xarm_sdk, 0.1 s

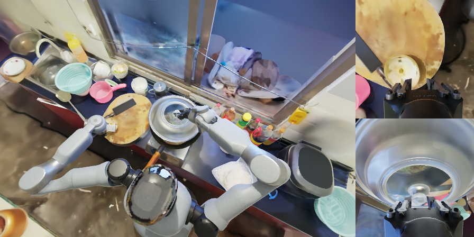R 453 158 360, 20 65 -73, -88 45 16, 35. L 186 560 188, 16 28 -95, -89 -37 -26, 34. Camera 4 -78 1365, 37 19 -91, 46 -89 0
right.set_servo_cartesian([452.5, 158.5, 360.0, 167.6, 41.4, -125.2])
right.set_gripper_position(289)
left.set_servo_cartesian([186.2, 559.8, 188.1, -164.7, 10.9, -64.7])
left.set_gripper_position(288)

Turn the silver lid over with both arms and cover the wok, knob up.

right.set_servo_cartesian([441.4, 152.7, 330.3, 178.1, 39.5, -116.7])
right.set_gripper_position(0)
left.set_servo_cartesian([187.2, 559.5, 188.1, -164.6, 10.7, -64.7])
left.set_gripper_position(285)
